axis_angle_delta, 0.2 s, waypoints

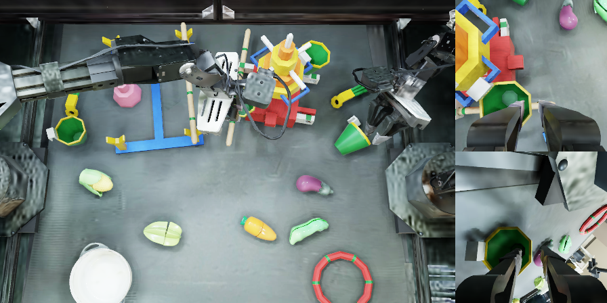R 110 -336 59, -57 43 -70, -82 -25 52, 20. L 134 -42 137, -7 -41 -91, -97 23 -3, 14. Camera -151 -21 908, 26 0 -97, 0 -100 0

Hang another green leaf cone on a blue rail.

right position: -0.8 0.6 -0.9; rotation: 0.08 0.57 0.82 0.6; gripper: 2.1
left position: 0.1 0.6 1.1; rotation: 0.83 0.51 0.23 0.1; gripper: 1.4
